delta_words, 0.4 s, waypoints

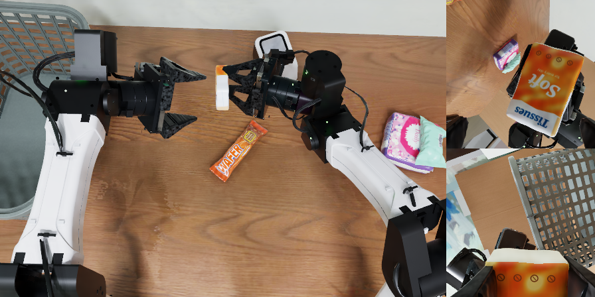R 11 614 375, -94 10 33, 1 96 -28, 44. L -45 593 321, 83 49 28, 22 -74 63, 79. Camera 888, 1 93 36, 100 -1 0

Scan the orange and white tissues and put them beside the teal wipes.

R right 32 down 17 away 89 tipaway 21 cw 12 tipright 20 close 7 L left 5 up 29 near 4 tipaway 7 cw 3 tipright 1 open 1
